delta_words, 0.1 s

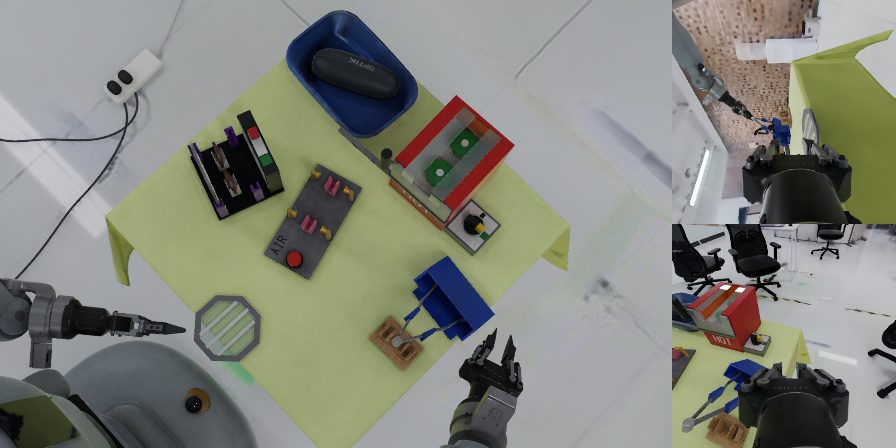R 261 1257 102, 33 67 67, 90 1 -44, 22. L -274 1394 123, 99 11 -10, -10 99 6, 36. Camera 1448, 0 98 22, 100 0 0

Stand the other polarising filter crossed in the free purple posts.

R right 0 tipaway 0 open 1 L left 2 down 20 near 1 tipnear 1 tipright 3 close 4
